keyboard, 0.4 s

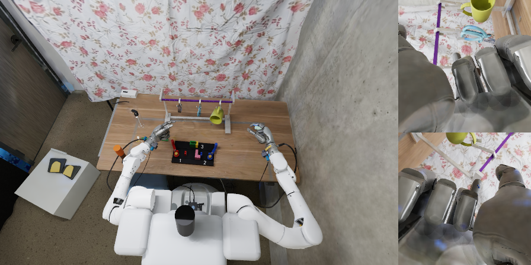R 306 1072 667, -84 29 46, -53 -30 -79, 29, tips -62 -142 236, -58 -179 237, -29 -143 139, -8 -144 135, 11 -149 126. L -160 1137 725, 96 -24 11, 9 67 73, 77, tips -76 124 221, -76 216 222, -33 154 124, -12 156 120, 8 162 113. Camera 1420, 0 86 51, 100 0 0

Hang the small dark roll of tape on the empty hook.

L> d22 r62 s16 z3
